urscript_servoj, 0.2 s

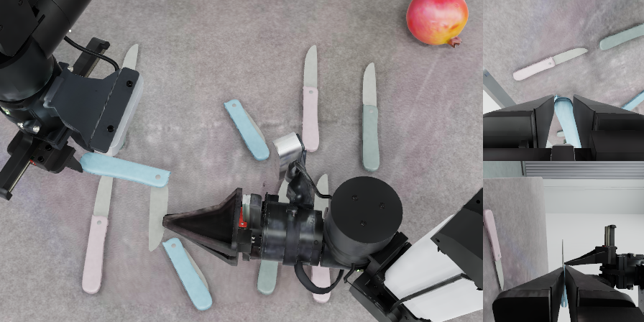R joints 42 109 22 85 -41 89, 204 37 128, 13 99 -3, 0 3 100, 2. L joints -27 99 85 -75 8 89, 272 133 138, -7 -14 -99, 90 -44 0, 19. Camera 2 -15 723, 41 -2 -91, -1 -100 2
servoj([0.7256, 1.8990, 0.3850, 1.4826, -0.7116, 1.5526]) # right
rq_move(251) # right
servoj([-0.4788, 1.7226, 1.4753, -1.3051, 0.1377, 1.5476]) # left
rq_move(202) # left

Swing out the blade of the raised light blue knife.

servoj([0.6991, 1.9284, 0.4605, 1.4327, -0.9146, 1.5540]) # right
rq_move(255) # right
servoj([-0.4508, 1.7342, 1.4857, -1.3426, 0.1457, 1.7777]) # left
rq_move(255) # left
